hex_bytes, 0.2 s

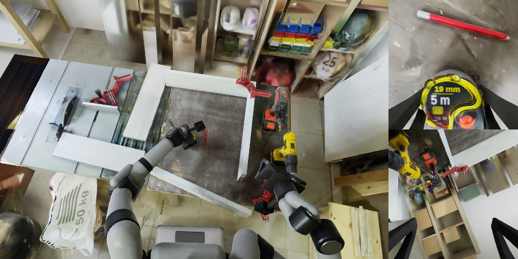R 263 750 226, 4 61 79, -86 -38 34, 89. L -2 1157 496, 34 93 16, 42 1 -91, 59. Camera 1172, 1 90 43, 100 -2 0

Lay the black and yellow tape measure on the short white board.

8008008008008008000327F17E36838097E17E3CF8
